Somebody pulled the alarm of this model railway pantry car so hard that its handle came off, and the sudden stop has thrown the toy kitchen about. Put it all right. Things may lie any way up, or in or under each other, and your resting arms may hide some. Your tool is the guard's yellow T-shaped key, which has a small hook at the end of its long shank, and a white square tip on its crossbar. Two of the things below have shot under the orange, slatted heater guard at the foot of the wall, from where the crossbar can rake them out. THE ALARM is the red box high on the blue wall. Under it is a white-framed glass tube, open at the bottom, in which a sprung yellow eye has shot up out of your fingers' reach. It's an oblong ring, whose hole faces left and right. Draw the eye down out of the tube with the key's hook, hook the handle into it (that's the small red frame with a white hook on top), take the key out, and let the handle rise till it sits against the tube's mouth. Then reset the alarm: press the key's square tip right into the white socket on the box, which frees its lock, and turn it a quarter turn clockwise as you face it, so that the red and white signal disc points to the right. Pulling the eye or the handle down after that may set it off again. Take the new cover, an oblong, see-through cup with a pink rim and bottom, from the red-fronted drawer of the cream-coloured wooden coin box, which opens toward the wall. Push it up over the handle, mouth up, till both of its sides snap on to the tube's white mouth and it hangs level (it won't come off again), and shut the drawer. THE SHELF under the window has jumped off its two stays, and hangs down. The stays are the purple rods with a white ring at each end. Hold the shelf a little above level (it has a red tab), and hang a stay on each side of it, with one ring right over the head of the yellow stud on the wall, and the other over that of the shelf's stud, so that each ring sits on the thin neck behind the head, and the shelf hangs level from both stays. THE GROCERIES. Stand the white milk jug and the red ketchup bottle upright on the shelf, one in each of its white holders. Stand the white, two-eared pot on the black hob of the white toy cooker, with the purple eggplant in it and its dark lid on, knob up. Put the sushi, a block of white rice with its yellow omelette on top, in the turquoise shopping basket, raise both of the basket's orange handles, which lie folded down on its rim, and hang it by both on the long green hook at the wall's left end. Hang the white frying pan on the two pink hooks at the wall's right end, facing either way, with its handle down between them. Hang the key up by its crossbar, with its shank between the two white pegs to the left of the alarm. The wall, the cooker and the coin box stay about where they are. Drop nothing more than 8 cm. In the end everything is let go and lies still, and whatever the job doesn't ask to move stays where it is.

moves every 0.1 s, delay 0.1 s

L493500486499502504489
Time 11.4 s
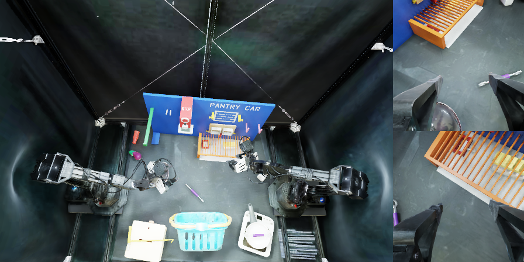C563 R561783353446571546580527553061 L491776332576551541550496413061

L487500473498505508489
L484497462497507510494
L489496473497504506500
L490494473497503506490
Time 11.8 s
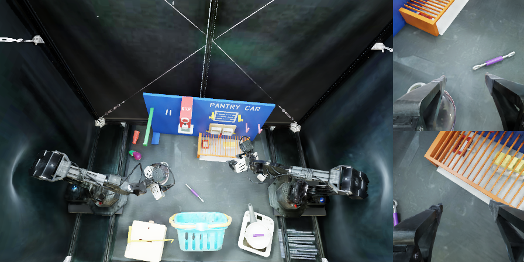C563 R561783353446571546580527553061 L486778322572560535543500410051

L488494469497504507490
L486493461497507509494
L491493471497505506500
L491493472497505506489
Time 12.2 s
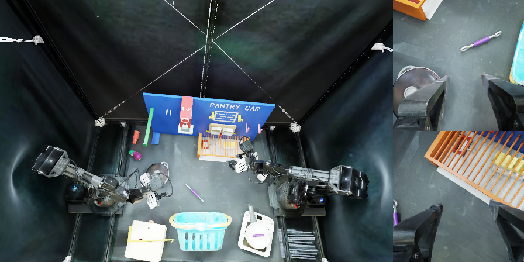C563 R561783353446571546580527553061 L480778312566569529538503407041

L489493469497505507489
L486492461496507509494
L491493471497505506500
L491493471497505506494
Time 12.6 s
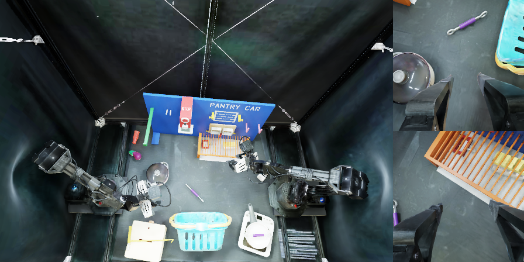C563 R561783353446571546580527553061 L475777301560577523532503405031

L489494467497506508494
L486494460497508509500
L490494470498505506500
L490494470498505506500
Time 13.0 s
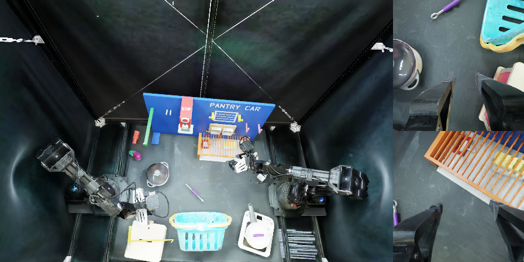C563 R561783353446571546580527553061 L470777291553583517525504403026

L489494466497506508500
L486494460497508510500
L491494470497505507500
L490494470497505506500
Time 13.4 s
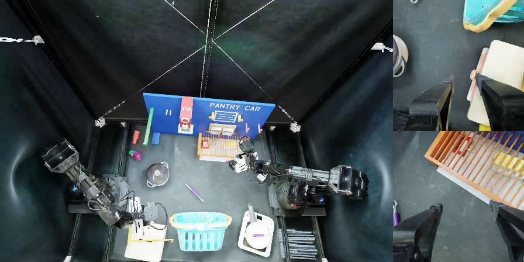C563 R561783353446571546580527553061 L464777280544589512518505402026

L488494466497506508500
L486494461496508509500
L491494470497506506500
L493494474497504505500
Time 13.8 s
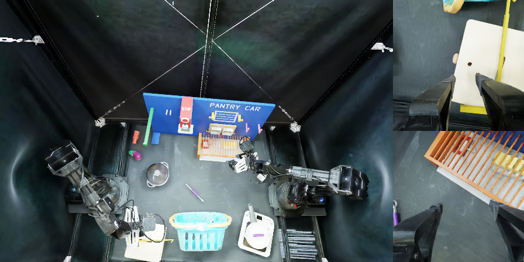C563 R561783353446571546580527553061 L459776270535593508512504401026

L494494476497504504500
L494494477497504504500
L496494480497504503500
L497494483498503502500
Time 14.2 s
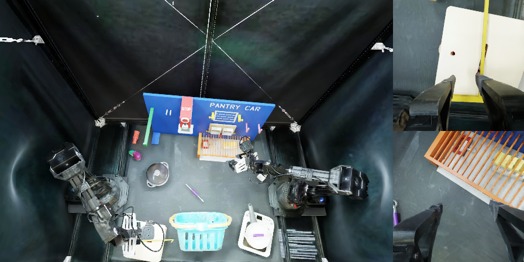C563 R561783353446571546580527553061 L456776263529596505508503400026

L498494486498502502500
L499494487498502502500
L499494488497503501500
L499494488497502501500
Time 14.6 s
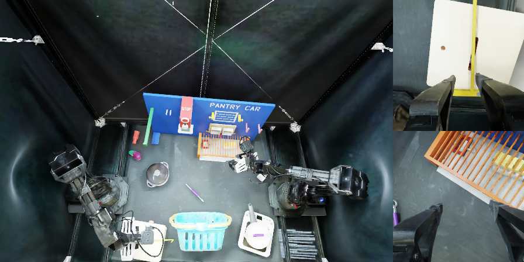C563 R561783353446571546580527553061 L455776260525597504506503400026

L500494488497502501500
L501494490
L502495493
L502494495
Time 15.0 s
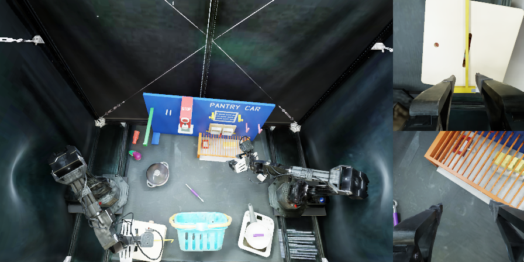C563 R561783353446571546580527553061 L454776258523597503505502400026

L503494496
L503494496
L504494496
L503495497
L502497498
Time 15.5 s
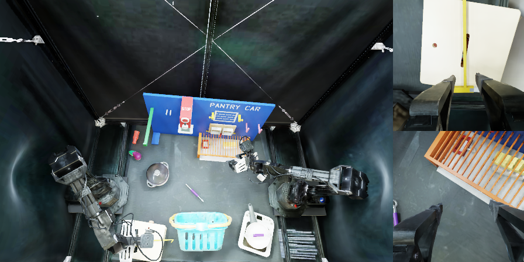C563 R561783353446571546580527553061 L454776257524597502504501400026

L501498499
L501498500
hold
hold
hold
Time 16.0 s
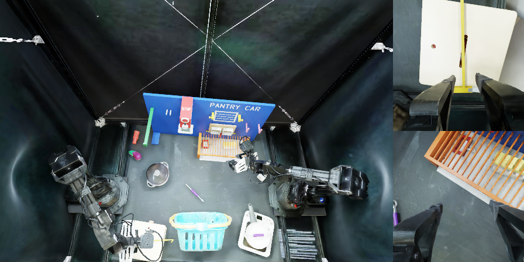C563 R561783353446571546580527553061 L454775257524597501504500400026

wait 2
L501503500
L502506500
L502509501
L502511503
L502514505503500501500
L502515505503500502500
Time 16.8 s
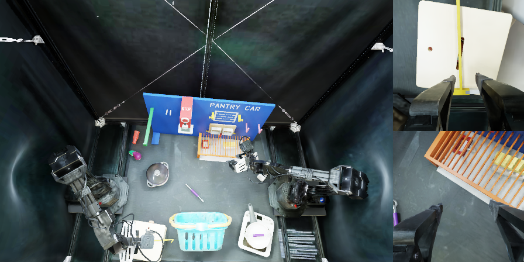C563 R561783353446571546580527553061 L456776256525597499503499400026

L502515505503499502500
L501515505502499502500
L501515505502499502500
L501515505
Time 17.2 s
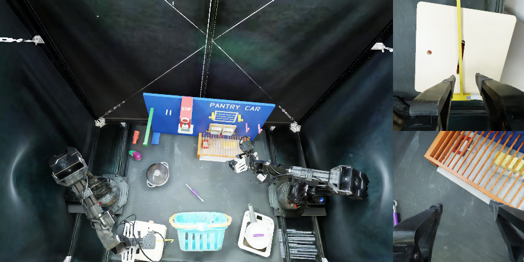C563 R561783353446571546580527553061 L457779256525597500504499400026

L500513505502499502500
L500513505
L500514505
L501515505
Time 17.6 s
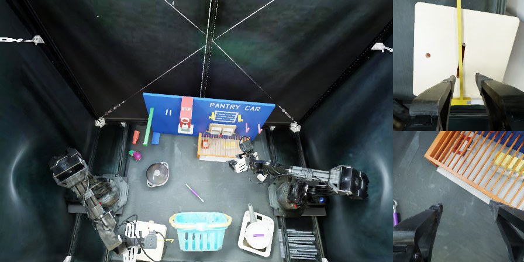C563 R561783353446571546580527553061 L457781256525597500504499400026

L500514505
L499513506
L499513506
L499513505
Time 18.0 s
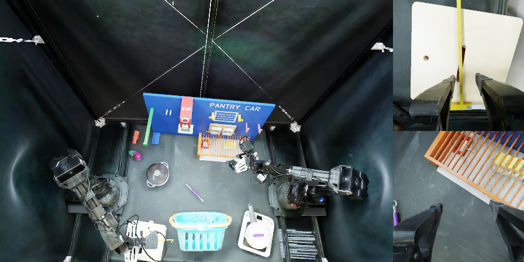C563 R561783353446571546580527553061 L458783256524597500504499400026

L499513505
L499513505
L498513505
L498511506502499501474
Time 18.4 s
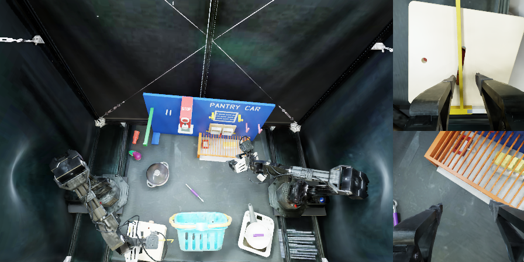C563 R561783353446571546580527553061 L458785256524597500503499400026

L498509506502499501474
L498507505502499501487
L498507505
L498507505
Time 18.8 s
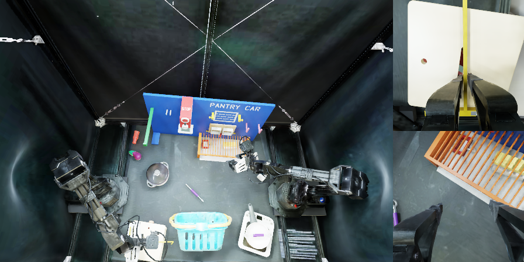C563 R561783353446571546580527553061 L458786256525597500503500400004

L500500500500500500500
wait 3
R502484495505495502492 L501477502
R505467489510490505492 L501454503500500499496
R505455485513486508487 L508440510500500494496
R504454483514485508491 L513439519501501490496
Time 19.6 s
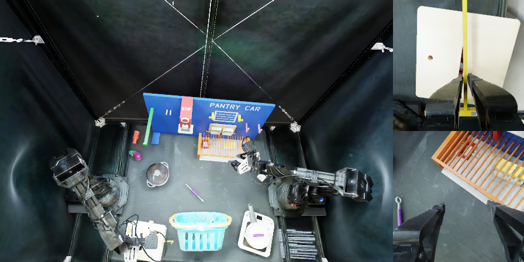C563 R563775351439564546574524563050 L459774257526596501502500400004

R501457484513485508487 L521446531503502485496
R499458483513485508491 L525452538503502482496
R496465485511487508488 L526463539503502481496
R494471486510489507492 L524474537503502482496
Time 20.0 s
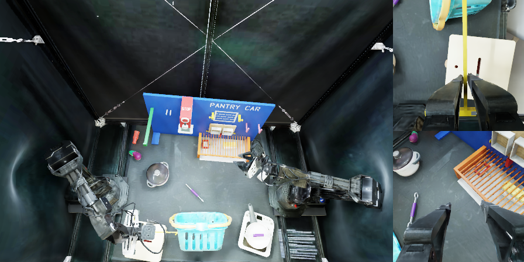C563 R563762346427552544560519577037 L465759267542591502500503400004

R493476488509490506500 L520484533504503485496
R490478488510489505500 L521489533504503485496
R487479488510489506500 L522490534504503484496
R486481489509490506500 L520493531504502486496
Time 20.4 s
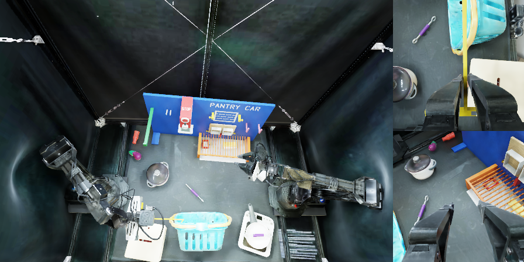C563 R560754341418541539547512587031 L474751280562579503497506400004

R482482488509489506500 L520495532504502486496
R479483488510489506500 L521497534505502485496
R480485489509490506500 L519498530504502486496
R476485488510490506500 L519501531504502486496
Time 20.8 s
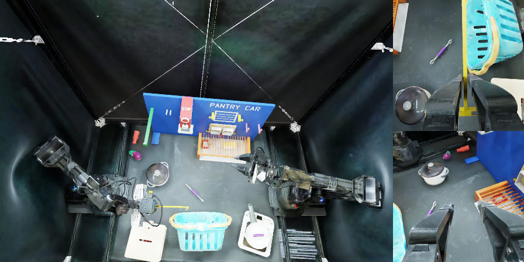C563 R556750338412534533537506593031 L480749290574568505497510401004

R472485488511489507500 L520503532504503485496
R473487489510490507500 L519504530504503487496
R469488489508491508500 L519506531504503486496
R466488488507491509500 L520509531504503485496
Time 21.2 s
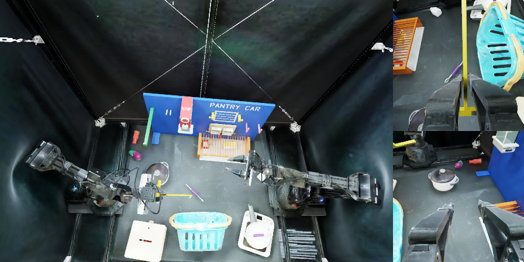C563 R548749334406526524523495597031 L486749301585553505496515401004

R468489489506492508500 L518509529503502487496
R467490490508491508500 L518512528503503487496
R464492490509490508500 L518514530502506489496
R474492492506493506500 L512514521502505494496
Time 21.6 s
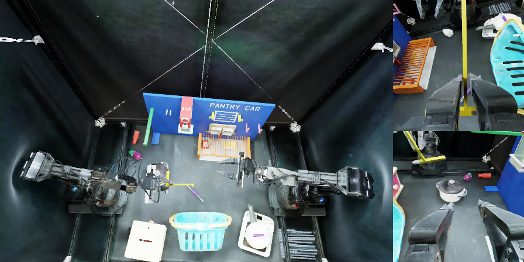C563 R537749330403518515513487598031 L493749312594535504497519402004

R486491496503497504500 L505511510501503498496
R494490498501499503500 L502509497
R496490500 L501508496500498499496
R488491497503497504500 L506510506500497495496
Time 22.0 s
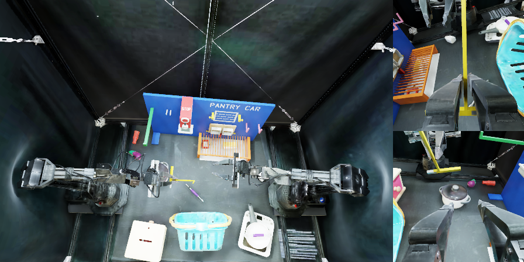C563 R533749329402516512509484598031 L495751317595530501494524403004

R475493493506493506500 L512518517499498491496
R467497490509491506500 L517525527497498486496
R466497490509491506500 L517524535497497485496
R476496492506493505500 L510517524498499491496
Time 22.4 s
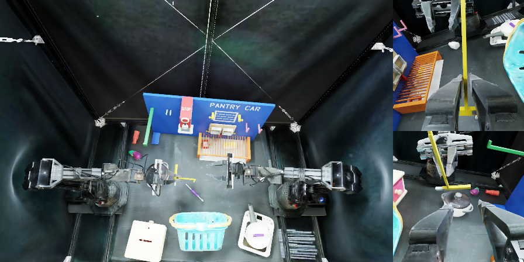C563 R523749326401510504501476597031 L500757323598518502497526403004

R489494497503497504500 L507517514499500494496
R496493499 L505520509500501496496
R498494500 L505519509500500496496
R498494500 L503517511499499496496
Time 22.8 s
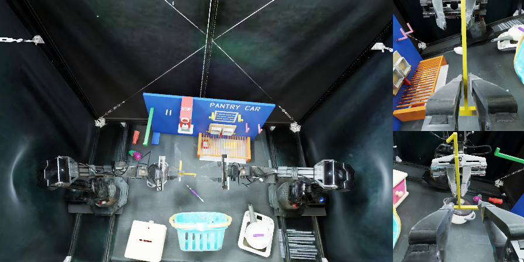C563 R521749325400508501499473596031 L503762327599511500497527404004

R499493500 L502515509499499497496
R499493500 L501513507
R499495500 L500511507499499498496
R500495500 L500510506
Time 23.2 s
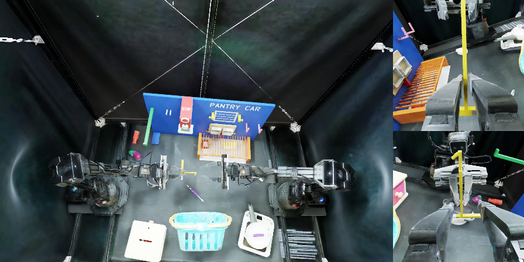C563 R520749325400507501499473596031 L505766329600507500498527404004

R500496500 L500510506499500498496
L500511506
L499508505
L499504503
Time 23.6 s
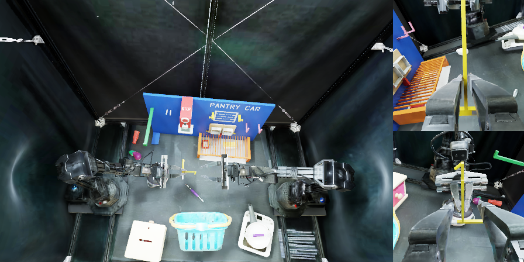C563 R520748325400507501499473596031 L505768331600506499498527404004

L499502502
L499502502
L499502501
L499502502
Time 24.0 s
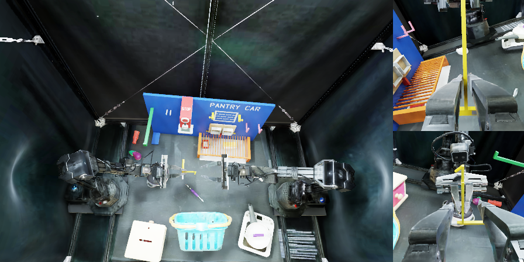C563 R520748325400506501499473596031 L505769331600505499498527404004

L499502502
L499502501
L499502500
hold
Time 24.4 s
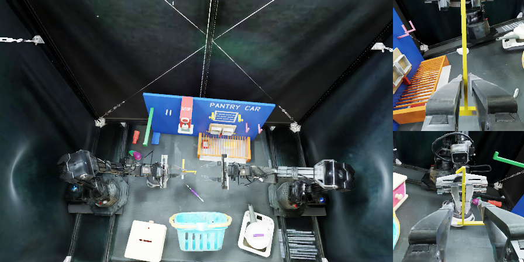C563 R520748325400506501499473596031 L505769331600505500499527404004

hold
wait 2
R491501500500501499500
R483498499500502499500
R479501498
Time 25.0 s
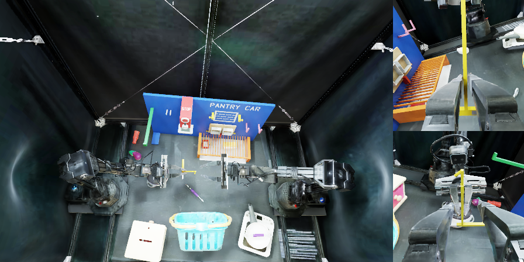C563 R519747326400506502500473596031 L505769331600505500499527404004

R486503497
R488504499
R488505500
R488504499500501499500
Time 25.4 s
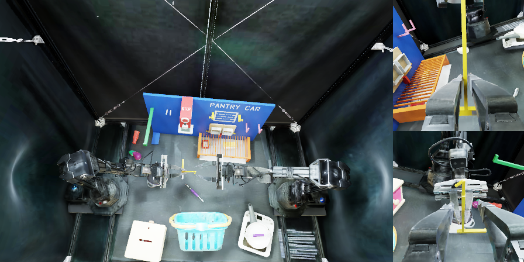C563 R513746325400507503501474596031 L505769331600506500499527404004

R489504499
R491504499
R491505499
R491504499
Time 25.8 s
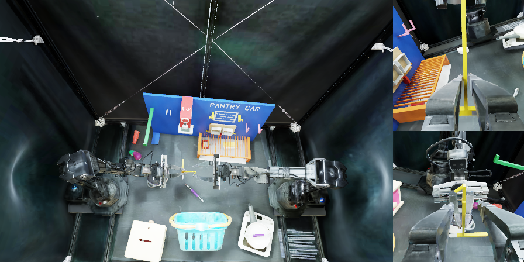C563 R510747325400507504502474597031 L505769331600506500499527404004

R492504498
R494503499
R497504499
R498503499
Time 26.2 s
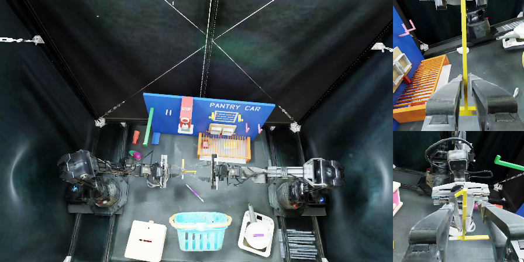C563 R509747325400507504502474597031 L505769331600506500499527404004

R499503499
R499503499501499499470
R499503499501499499470
R499503500501500499484
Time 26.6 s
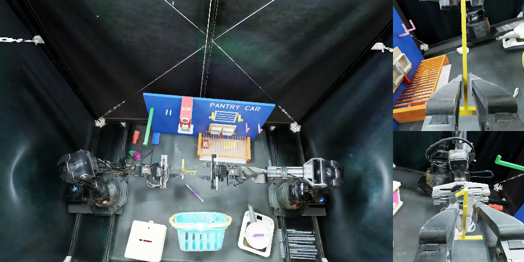C563 R509747325400508504501473596004 L505769331600506500499526404004

R499502501
hold
hold
hold
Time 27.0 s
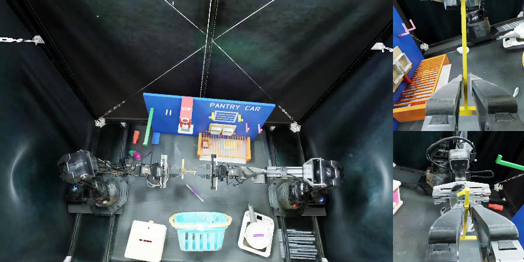C563 R508747325400508504502473596004 L505769331600506500499527404004

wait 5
L500499500501500499522
L500499500501500499522
L500500500500500500516
hold
R500498499
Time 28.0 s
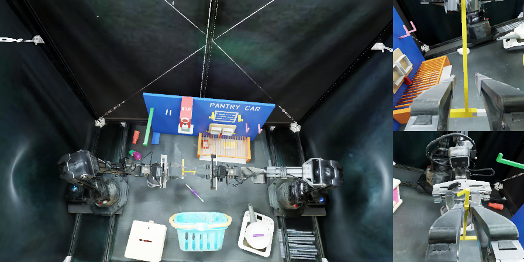C563 R508748325400509504501473596004 L505769331600505500499527404025

hold
R500498500
R500498500 L485500500
L470499500
L460497502
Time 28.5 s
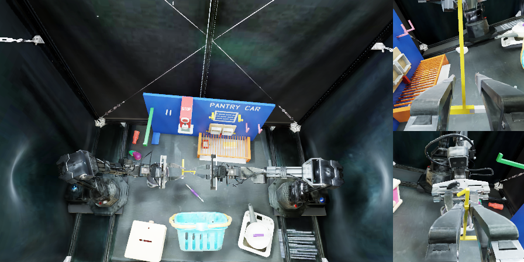C563 R508748325400509504501473596004 L501769330600506499498527404025

R500498500 L472497503
L486499501
L496500500
R503495500492502502497 L498500501
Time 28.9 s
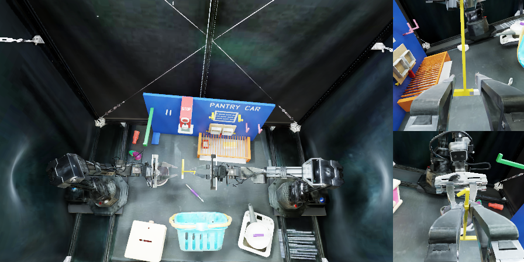C563 R508748325400508504501473596004 L494769331600505500498528404025

R506492501484504503497
R509489501479505504497
R510490499478505504497
R511491500478505504497
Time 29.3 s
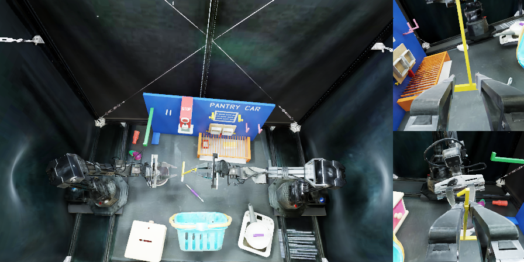C563 R510745326400505508507491599004 L494769331600505500498527404025

R511493500477505504497
R511494501477505504497
R511495501478505504497
R511495501478505504497
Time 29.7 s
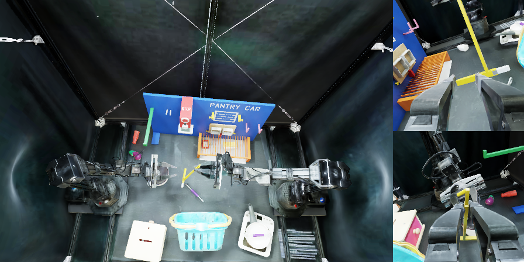C563 R513741327401503514514520597004 L494769331600505500499527404025

R511495501478505504497
R511497502478505504497
R511498502478506504497
R511499503478506503497
